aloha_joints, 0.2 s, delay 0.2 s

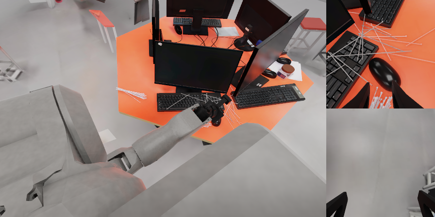R joints 6 -8 -1 97 0 -41 0, 594 -289 151, 78 -8 -63, 0 -99 13, 89. L joints -8 9 3 -100 2 43 1, 574 317 154, 76 9 -64, 1 -99 -12, 28. Torso joints -158. Base. Head 58 58. Camera 80 82 875, 30 47 -83, 84 -54 0
[-0.142, 0.162, 0.055, -1.744, 0.031, 0.743, 0.024, 0.31, 0.101, -0.138, -0.011, 1.701, -0.006, -0.713, -0.001, 0.99, -0.158, 0.000, 0.000, 0.000, 1.020, 1.004]

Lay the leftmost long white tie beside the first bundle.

[-0.284, 0.216, 0.175, -1.830, 0.093, 0.824, 0.096, 0.27, 0.101, -0.138, -0.011, 1.701, -0.006, -0.713, -0.001, 0.99, -0.158, 0.000, 0.000, 0.000, 1.020, 1.004]
